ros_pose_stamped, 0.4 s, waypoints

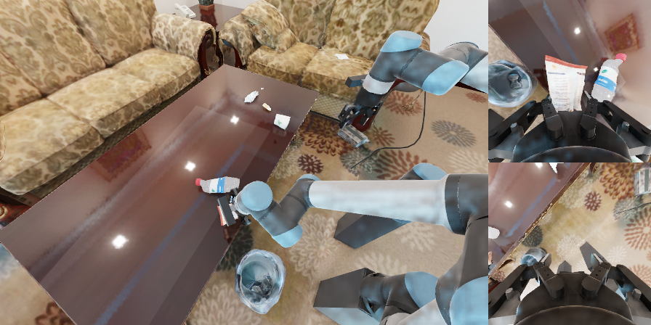R 330 -215 811, 0 0 -100, -69 -73 -1, 85. L 585 221 585, 33 -12 -94, 77 -54 34, 57. Camera 408 473 1297, 30 -52 -80, -86 -51 1
right_pose: {position: {x: 0.3299, y: -0.2148, z: 0.8105}, orientation: {x: -0.929, y: 0.371, z: -0.001, w: 0.003}}
right_gripper: {position: 0.0850}
left_pose: {position: {x: 0.5846, y: 0.2214, z: 0.5852}, orientation: {x: 0.869, y: 0.463, z: 0.119, w: 0.132}}
left_gripper: {position: 0.0575}

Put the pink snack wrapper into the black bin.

left_pose: {position: {x: 0.4585, y: 0.3057, z: 0.5389}, orientation: {x: 0.868, y: 0.463, z: 0.119, w: 0.132}}
left_gripper: {position: 0.0184}
